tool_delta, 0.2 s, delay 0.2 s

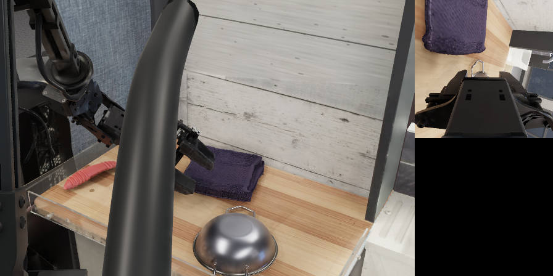R -15 355 541, 83 54 -10, 54 -84 -6, 41. Camera 409, 0 49 87, 100 0 0

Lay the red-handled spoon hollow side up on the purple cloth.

R521488438544484533501
